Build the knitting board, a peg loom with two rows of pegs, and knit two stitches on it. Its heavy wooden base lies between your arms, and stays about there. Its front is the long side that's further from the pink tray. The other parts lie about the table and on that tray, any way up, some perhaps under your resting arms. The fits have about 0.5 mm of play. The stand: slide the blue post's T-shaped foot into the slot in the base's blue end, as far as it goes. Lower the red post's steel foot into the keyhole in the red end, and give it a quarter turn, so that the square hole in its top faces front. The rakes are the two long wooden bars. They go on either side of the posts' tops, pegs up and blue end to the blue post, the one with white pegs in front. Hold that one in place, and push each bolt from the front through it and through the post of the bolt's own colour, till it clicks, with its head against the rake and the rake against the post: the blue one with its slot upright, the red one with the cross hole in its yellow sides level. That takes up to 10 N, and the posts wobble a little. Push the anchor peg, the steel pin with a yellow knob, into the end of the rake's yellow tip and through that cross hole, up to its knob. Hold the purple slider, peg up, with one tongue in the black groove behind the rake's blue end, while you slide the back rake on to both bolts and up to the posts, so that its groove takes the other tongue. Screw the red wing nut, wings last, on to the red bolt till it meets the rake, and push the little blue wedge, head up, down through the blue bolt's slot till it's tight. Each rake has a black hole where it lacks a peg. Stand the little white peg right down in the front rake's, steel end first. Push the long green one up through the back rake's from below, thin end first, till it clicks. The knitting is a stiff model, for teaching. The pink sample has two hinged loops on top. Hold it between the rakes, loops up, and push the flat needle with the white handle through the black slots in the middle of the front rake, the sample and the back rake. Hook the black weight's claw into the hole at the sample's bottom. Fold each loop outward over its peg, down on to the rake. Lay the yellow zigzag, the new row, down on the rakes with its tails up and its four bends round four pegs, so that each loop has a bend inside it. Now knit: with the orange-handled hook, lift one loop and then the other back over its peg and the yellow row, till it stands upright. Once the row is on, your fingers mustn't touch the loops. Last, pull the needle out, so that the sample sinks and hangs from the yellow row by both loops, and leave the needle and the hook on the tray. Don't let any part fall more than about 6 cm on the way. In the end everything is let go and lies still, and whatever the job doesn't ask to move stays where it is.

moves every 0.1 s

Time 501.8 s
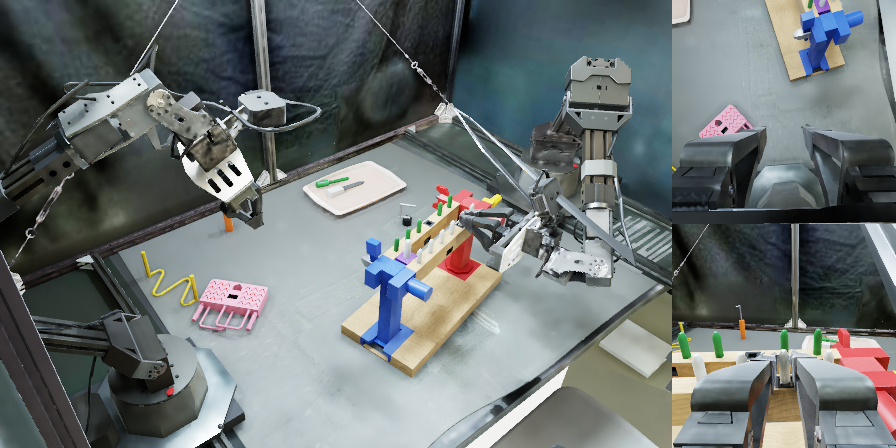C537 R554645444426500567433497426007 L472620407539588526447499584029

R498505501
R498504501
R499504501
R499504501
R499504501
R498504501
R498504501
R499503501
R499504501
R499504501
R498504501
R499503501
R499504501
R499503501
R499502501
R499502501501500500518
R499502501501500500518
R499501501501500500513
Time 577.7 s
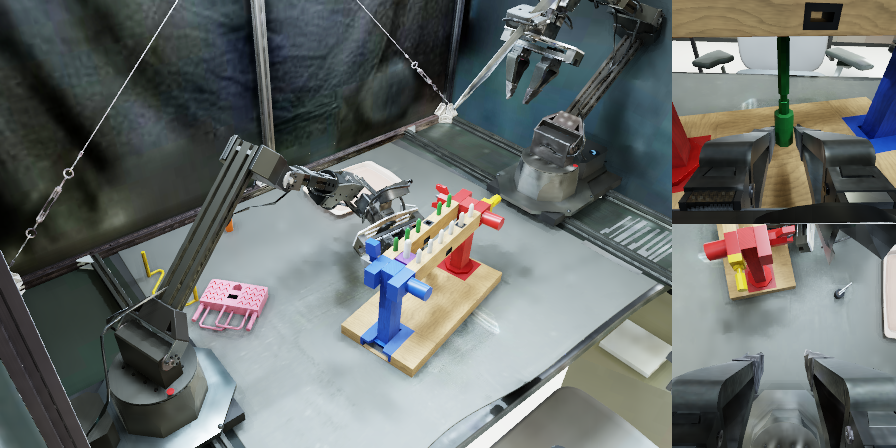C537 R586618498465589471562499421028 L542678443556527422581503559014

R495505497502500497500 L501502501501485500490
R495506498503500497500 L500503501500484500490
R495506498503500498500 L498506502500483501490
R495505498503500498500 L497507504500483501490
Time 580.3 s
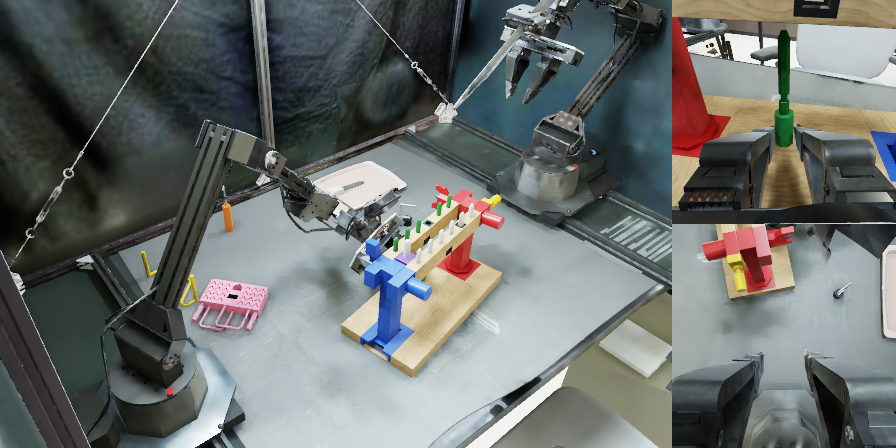C537 R585618498465589472561499421028 L542680443579528446556502583014

R496505497502500497500
R495505497502500498500
R495505497502500498500
R495505498503500498500 L501494502501500499490
R495505498503500498500 L502486504501499497490
R496505497502500497500 L502486503501499497490
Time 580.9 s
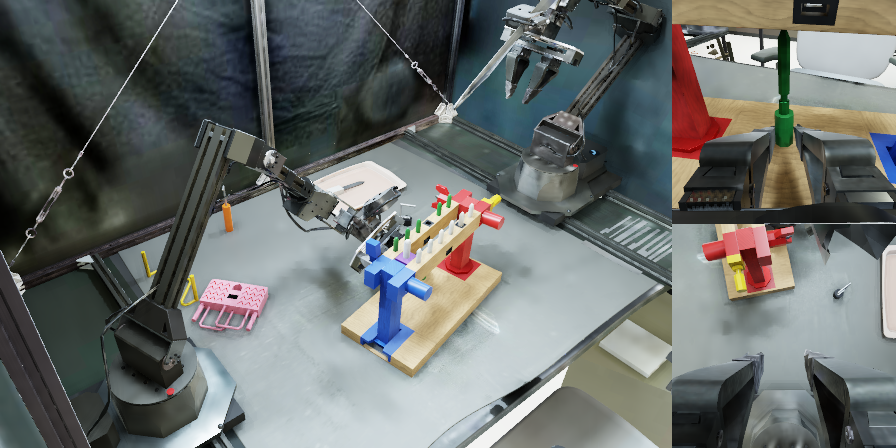C537 R585618498464589472561499421028 L542679444580528446555502583014

R496505497502500497500 L502490503
R495505497502500497500 L501493502
R495506498503500498500 L501494501
R495505498503500498500 L501495502
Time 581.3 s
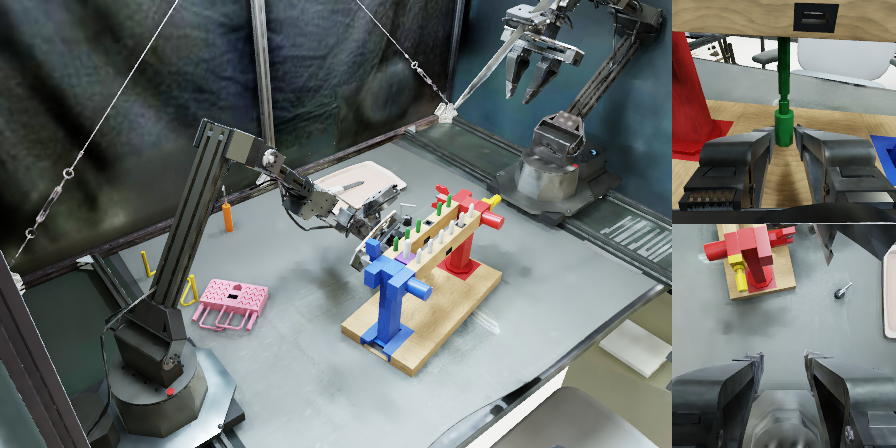C537 R585618498465589471561499421028 L542678444580527447555501583014

R495505498503499498500 L501494501
R496505497502499497500 L501494501
R496505497502500497500 L501493502
R495505497502500497500 L501494502
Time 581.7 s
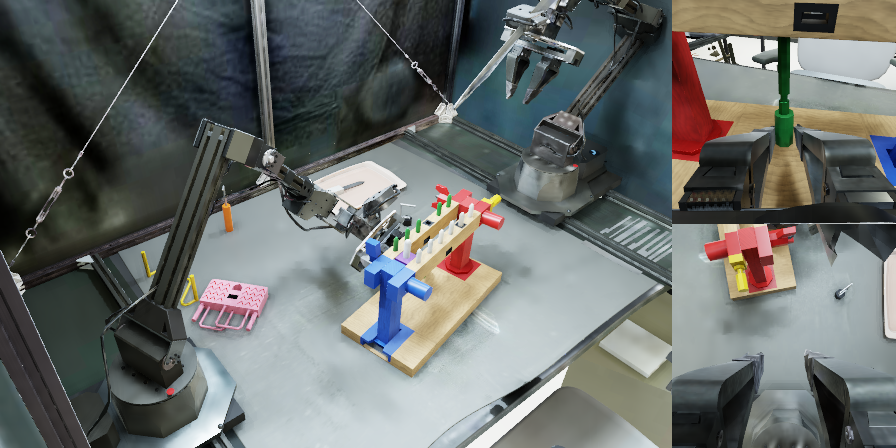C537 R586618498465589471562499421028 L542678444580527447555501583014

R495505498503500498500 L501494502
R495505498503500498500 L501493502
R495505497503500498500 L501494502
R496506497502500497500 L501494502
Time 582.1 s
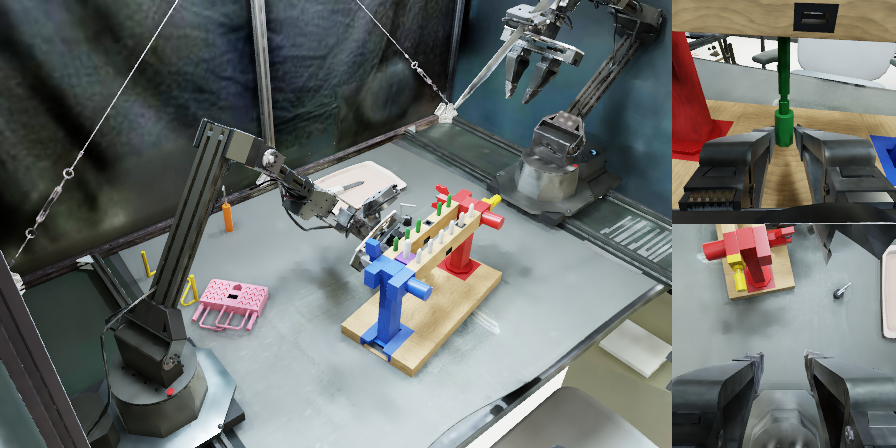C537 R585618498464589472561499421028 L542678444580527447555501583014

R496505497502500497500 L501494502
R495505497502500497500 L501494502
R495505498503500498500 L502490502
R495505498503500498500 L502486502
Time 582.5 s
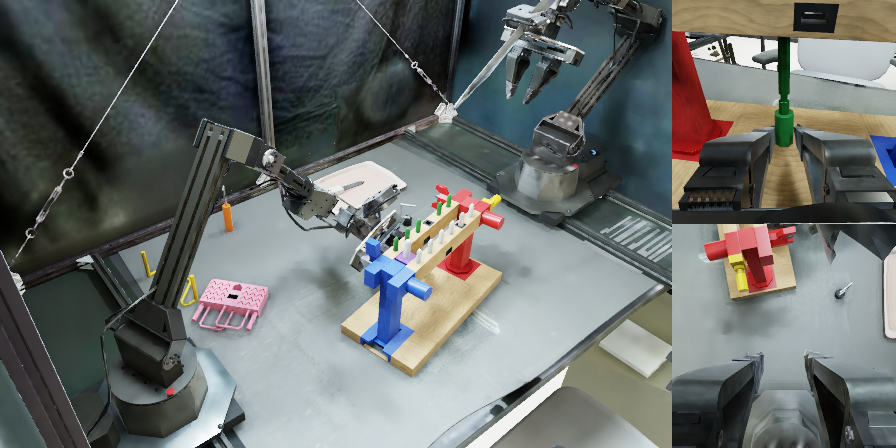C537 R585618498465589471561499421028 L542678444580528447555502583014

R495505498503500498500 L502483502
R495505497502500497500 L502480502
R496505497502500497500 L503480503501500497490
R496505497502500497500 L503482503501500496490
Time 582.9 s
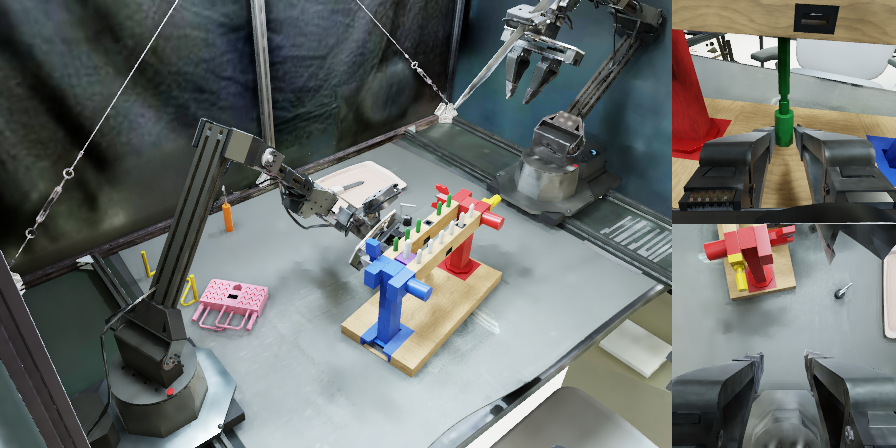C537 R586618498465589471561499421028 L542678443579529446555503583014

R495505498503500498500 L504481503501500496490
R495506498503500498500 L504481503501500496490
R495505497502500498500 L504481503501500496490
R495505497502500497500 L504481503501499496490
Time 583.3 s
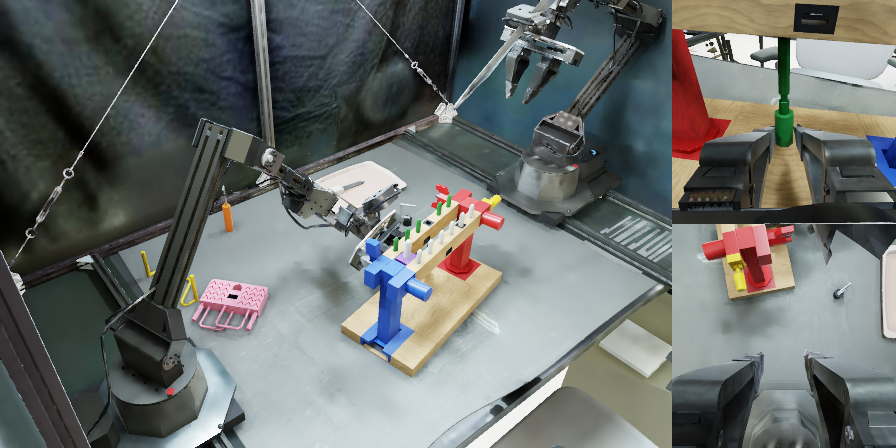C537 R585618498465589471561499421028 L542678443579529446555503583014

R495505497502500497500 L504481503501500496490
R495505498502500498500 L504481503502500496490
R495505498503500498500 L504482503502500496490
R495505498503500498500 L504482503502499496490
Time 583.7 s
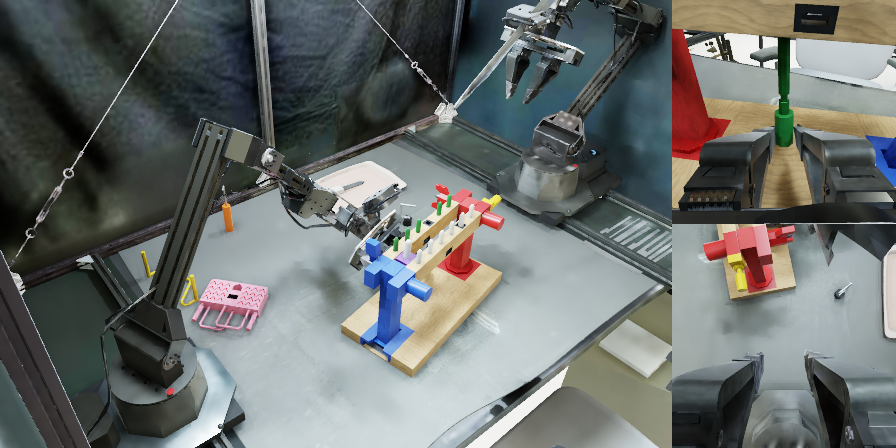C537 R585618498465589471561499421028 L542678443579529446555504583014

R495505497502500498500 L504482503502499496490
R495505497502500497500 L504482504502499496490
R496505497502500497500 L504483503502500496490
R495505497502500498500 L504482503502500495490
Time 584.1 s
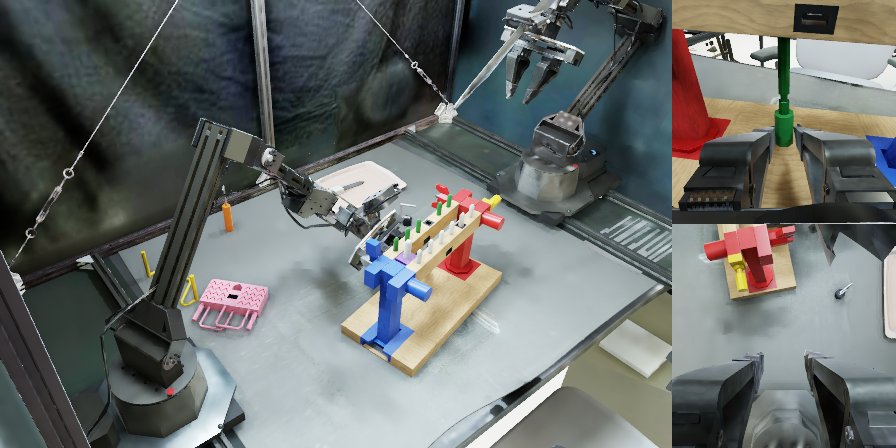C537 R585618498465589471561499421028 L541678443579529446555503583014

R495505498503500498500 L503488502501500497490
R495505498503500498500 L502493502500500498490
R495505498502500498500 L501496501500500499490
R496505497502500497500 L501499500
R496505497502500497500
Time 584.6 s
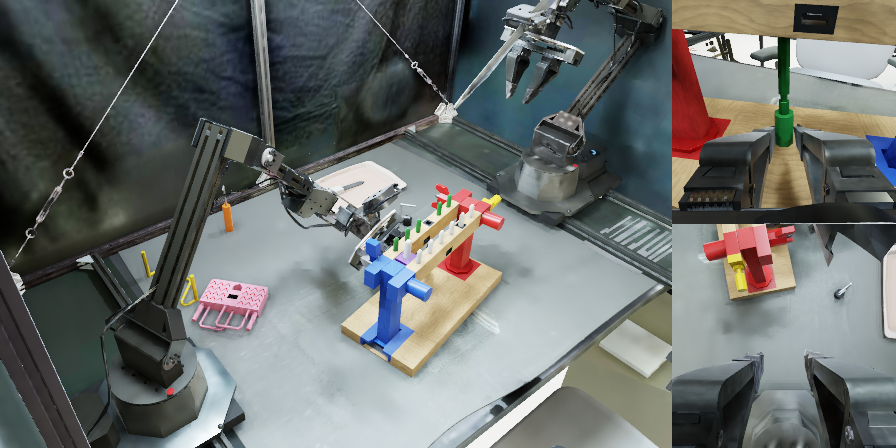C537 R585618498465589471561499421028 L541678443579529446555503583014

R495505497503500497500 L500502500500507500490
R495505498503500498500 L500504500499513500490
R495505497503500498500 L501505499499511499490
R495505497502500498500 L501507498499513499490
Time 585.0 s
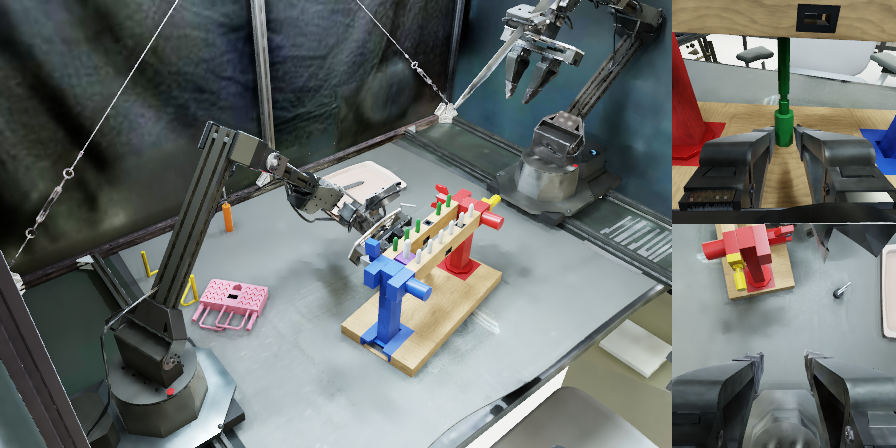C537 R585618498464589472561499421028 L541678444573529438564503576014

R495505497502500497500 L501510498499516500490
R495505497502500497500 L501510498499513500490
R495505497502500498500 L501509498499506501490
R495505497503500498500 L501509497499502502490
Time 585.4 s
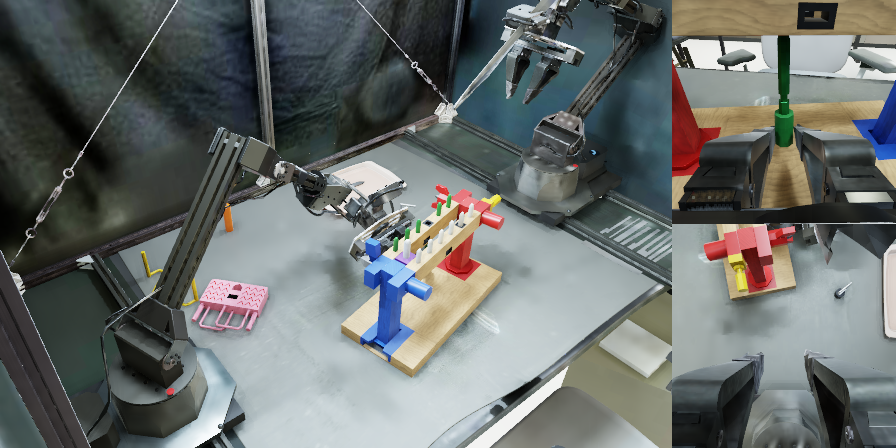C537 R586618498465589471561499421028 L541678444566528430573501569014

R495505498503500498500 L501509497
R495505497502499498500 L501508497
R495505497502499497500 L502508497
R495505498502500498500 L502508497
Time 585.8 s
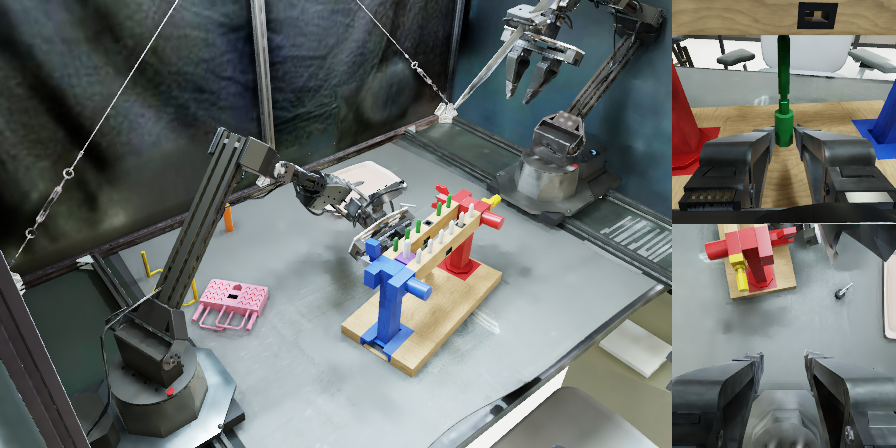C537 R586618498465589471562499421028 L541678444565528430573502568014

R495506498503501497500 L502508497
R495505497503500498500 L502508497
R495505497503500498500 L502509497
R496505497502499497500 L502508497
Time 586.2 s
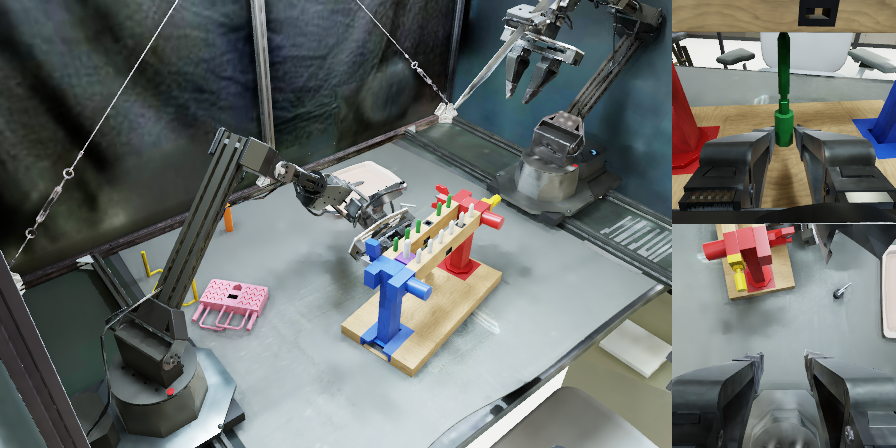C537 R585618498465589471562499421028 L541679444565528429573502568014

R495505497502500497500 L501507498
R495505498502500498500 L501507498
R495505497502500498500 L501507498
R495505498503500498500 L501506498
R495505497503500497500 L502506498
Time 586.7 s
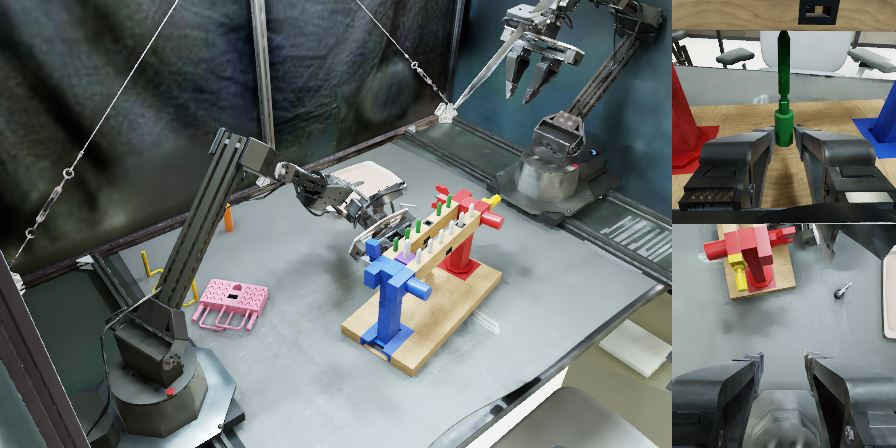C537 R585618498465589471562499421028 L541679444565528429573502568014

R495505497502500497500 L501506497
R495506497502500497500 L501506498
R495505497502500498500 L501506498
R495505498503500498500 L501507497
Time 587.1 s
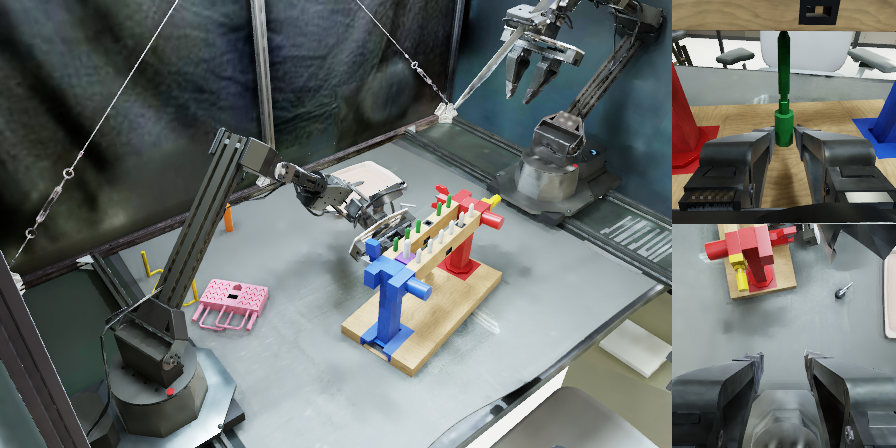C537 R586618498465589471562499421028 L541679444565528429573502568014

R495505498503500498500 L501506497
R495505497502500498500 L501506497
R495505497502500497500 L501506498
R495505497502500497500 L503500498500501499490
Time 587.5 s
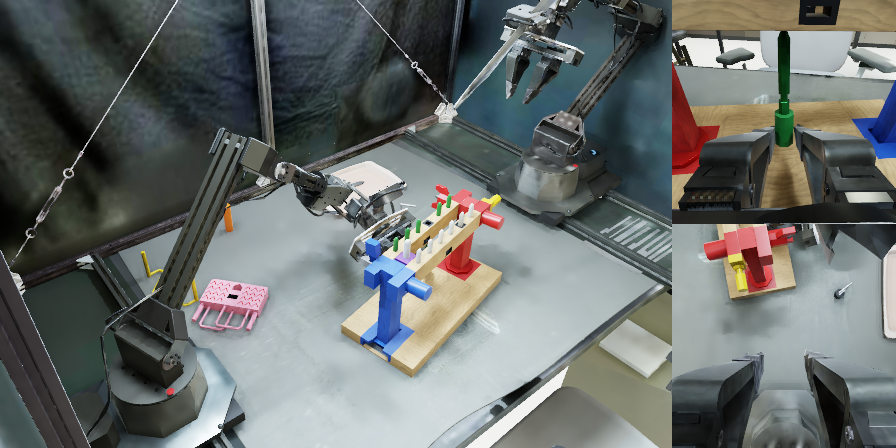C537 R586618498465589471562499421028 L541679444565528429573502568014

R495506497503500497500 L505493499501501498490
R495505498503500498500 L505494499
R495505498503500498500 L504496499
R496505497502500497500 L504496499
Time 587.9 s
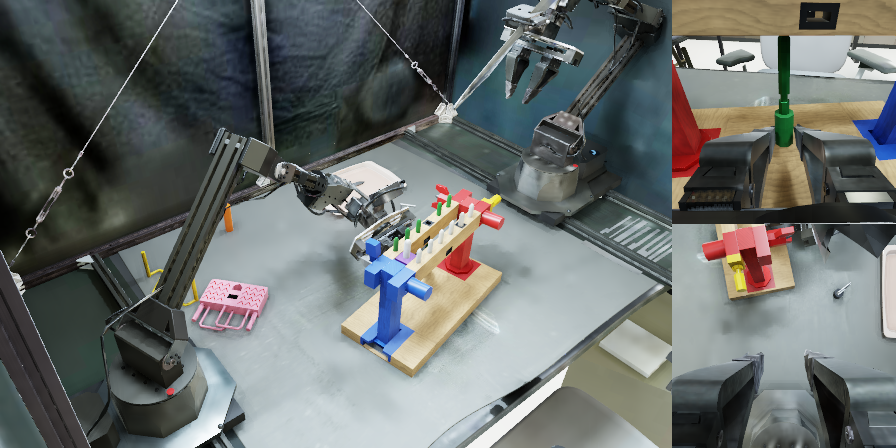C537 R585618498465589472561499421028 L541678444565527429573502568014

R496505497502500497500 L504496499
R495505497502500498500 L504496499
R495506497503500498500 L503497499
R495505497502500498500 L503496499
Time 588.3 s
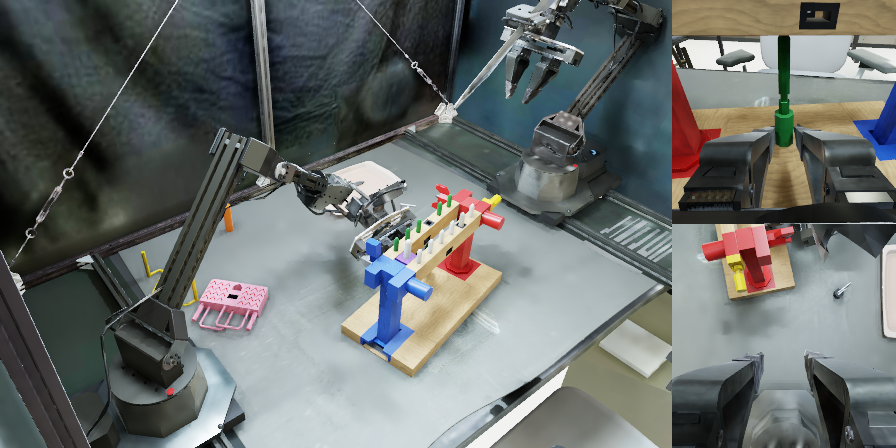C537 R585618498464589472561499421028 L541678444565527429573501568014

R496505497502499497500 L503496499
R496505497502500497500 L503497499
R495505498503500497500 L503497499
R495505498503500498500 L503497499
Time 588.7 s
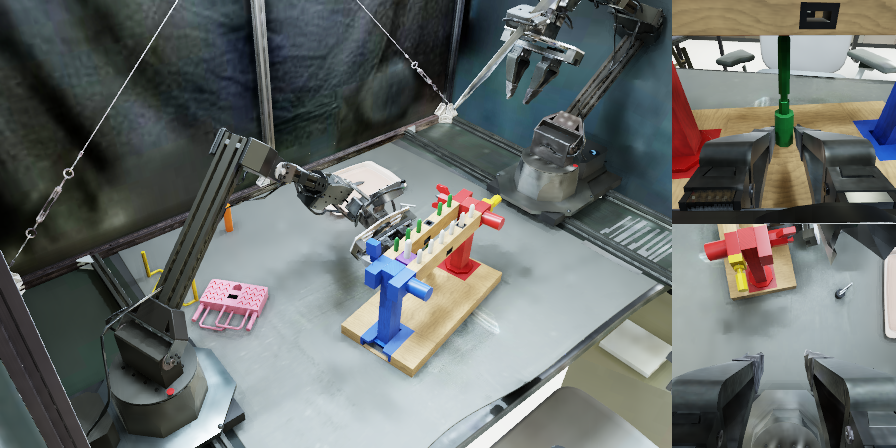C537 R586618498465589471562499421028 L541678444565527429573501568014

R495505498503500498500 L503497499
R495505498502500498500 L503497499
R495505497502500498500 L502497500
R495505497502500498500 L503497499
R495505497503500498500 L503493499
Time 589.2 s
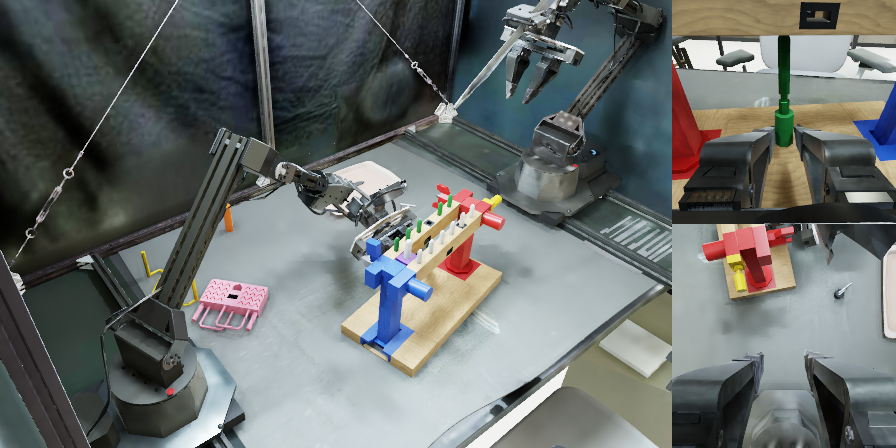C537 R585618498465589471561499421028 L542678444565528429573501568014

R495505498503500498500 L503489500500500498490
R496505497502499497500 L503486499
R496505497502500497500 L503483500
R495505497502500497500 L503484500
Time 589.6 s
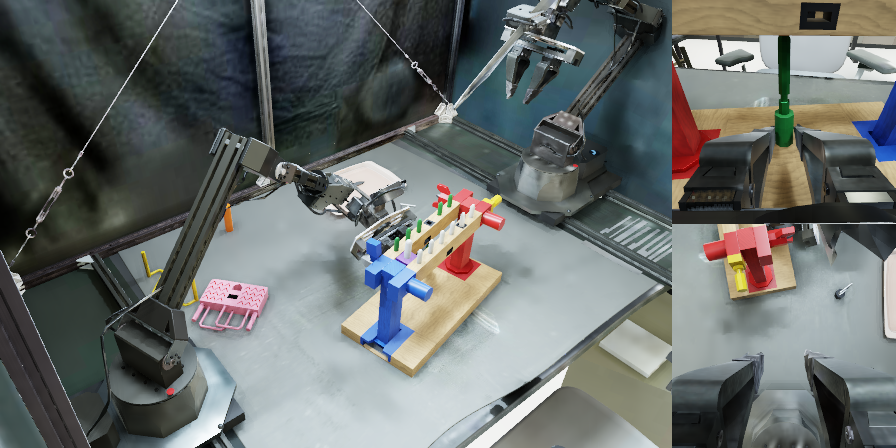C537 R586618498465589471562499421028 L541678444565528429573502568014

R495505498503500498500 L503484500
R495506498503500497500 L503484500
R495505498502500498500 L503484500
R495505497502500498500 L503484500
R495505498502500498500 L503484500
R495505497503500498500 L503484500
R495505498503500498500 L504484500501500497490
R495505497502500497500 L503484500
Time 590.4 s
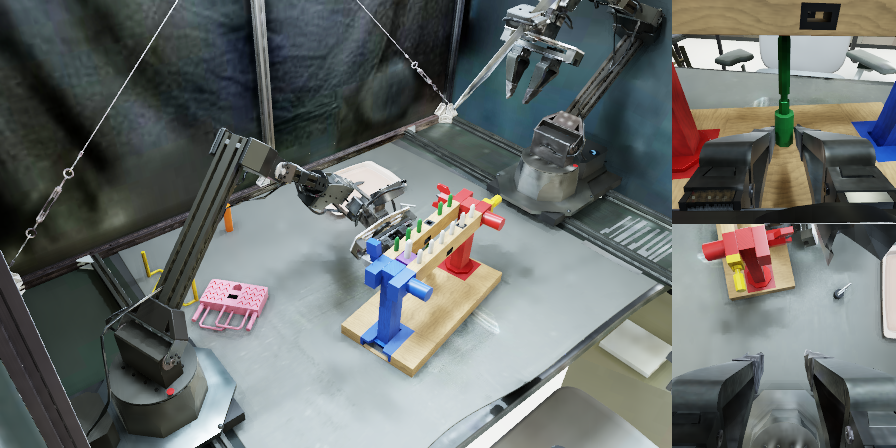C537 R585618498464589471562499421028 L541678444565528429574503568014

R495505497502500497500 L503484500501500497490
R495505497502500497500 L503484500501500497490
R495505498503500498500 L503484500501500497490
R495505498503500498500 L503484500501500497490
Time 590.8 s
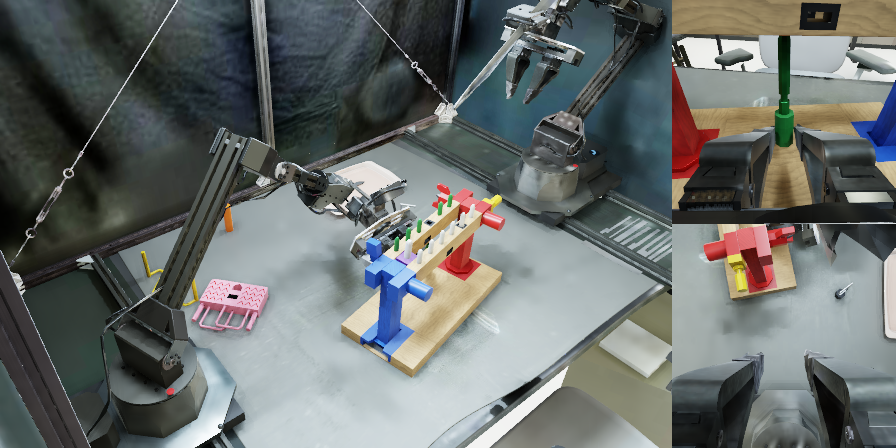C537 R586618498465589471562499421028 L541678444564528429574503568014

R495505498503500498500 L504485500501500497490
R495505497502500497500 L504485500501500497490
R495505497502500497500 L503486501501500497490
R495505497502500497500 L504485500501500497490
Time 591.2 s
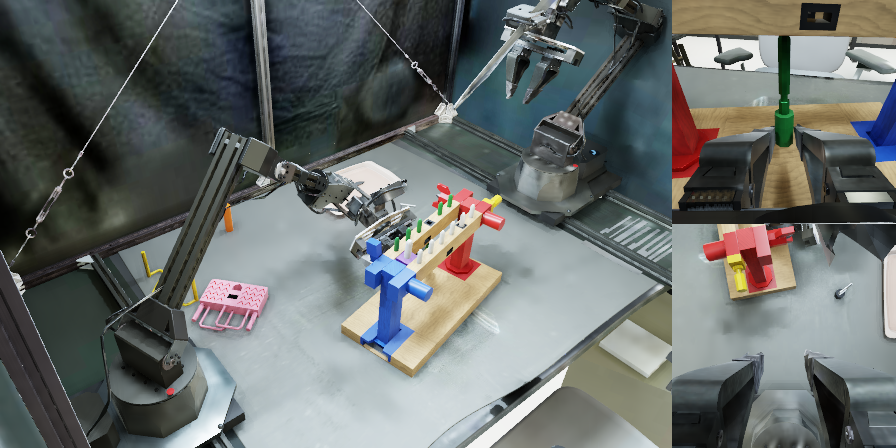C537 R586618498465589471561499421028 L541678444564528429574503568014

R495505497503500498500 L504485500501500497490
R495505498503500498500 L503486501501500496490
R495505497503500498500 L504486500501500496490
R495505497502500497500 L504486500501500496490
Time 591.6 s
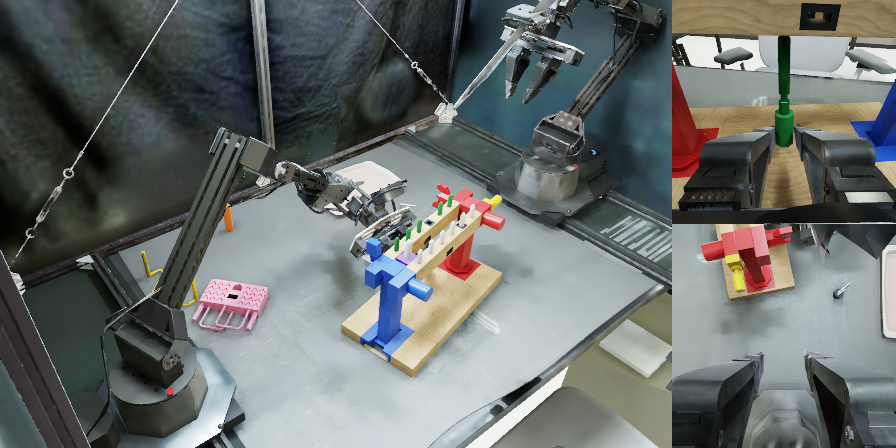C537 R585618498464589472561499421028 L541678444564528429574504568014

R496505497502499497500 L504486500501500496490
R495505497502500497500 L504486500501500496490
R495505498503500498500 L504486500501500496490
R494505497503500498500 L504486500501500496490
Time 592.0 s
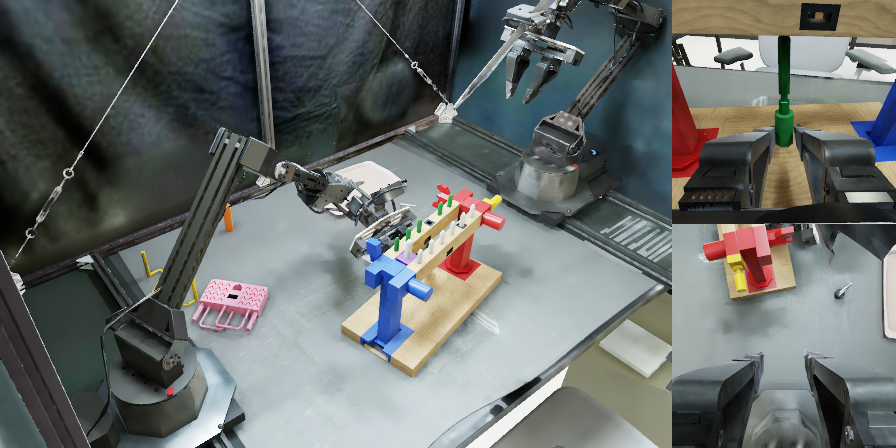C537 R585618498465589471561499421028 L541678444564528429574504568014

R495505497503500497500 L504486500501500496490
R495505497502500497500 L504486500501500496490
R495505497502500497500 L504486500501500496490
R495505497502500498500 L504486500501500496490
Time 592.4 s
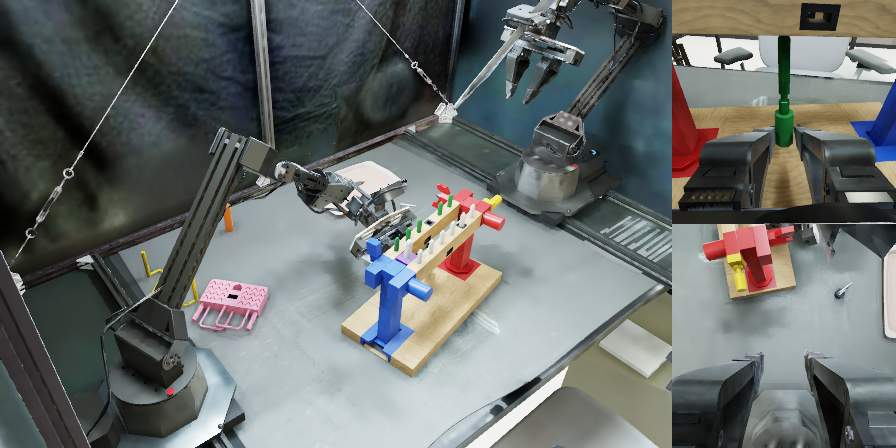C537 R586618498465589471562499421028 L541678444564528429574504568014

R495505497502500498500 L504486500501500496490
R495505497503500498500 L504486501501500496490
R495505498503500498500 L503492501501500497490
R495505497502500497500 L502497500500500498490
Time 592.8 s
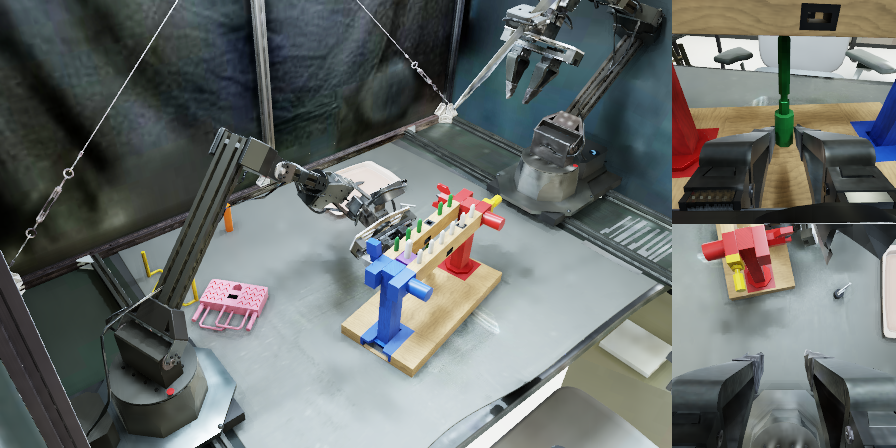C537 R585618498465589471561499421028 L541678444564528429574504568014

R495505497502500497500 L502498501
R495505497502500497500 L502502500
R495505497503500498500 L501505500
R495506498503500498500 L500507500500500499490
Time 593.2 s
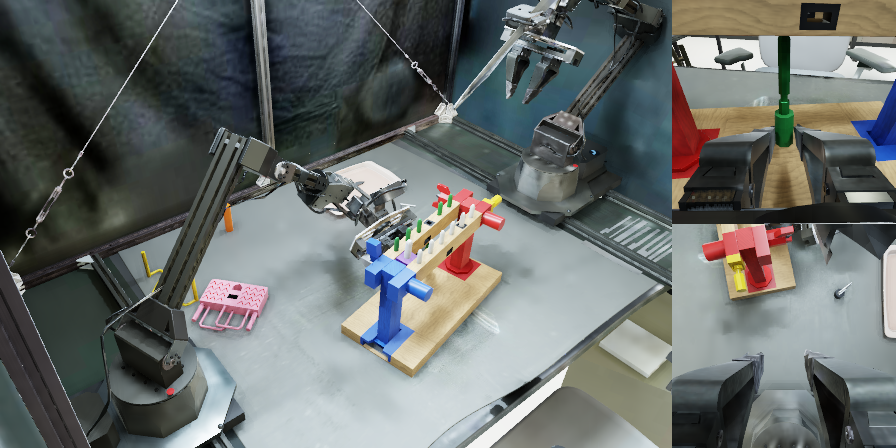C537 R585618498465589471561499421028 L541678444564528429574502568014

R495505498503500498500 L500509499
R495505497502500497500 L502510499496497496490
R495505497502500497500 L503510498493493492490
R495505497502500497500 L503511498490491490490
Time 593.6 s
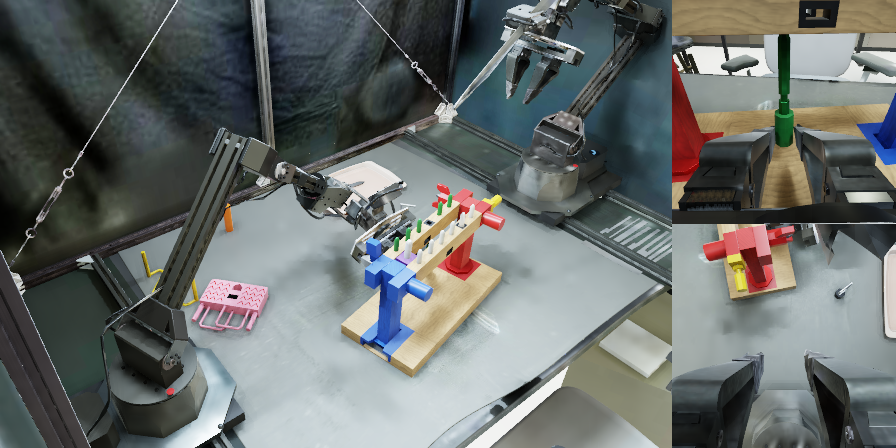C537 R586618498465589471561499421028 L543678444569523431571499570014

R495505498503500498500 L503512498489490489490
R495505498503500498500 L500512500491493493490
R495505497503499498500 L497512501494496497490
R496505497502499497500 L496512501495497500490
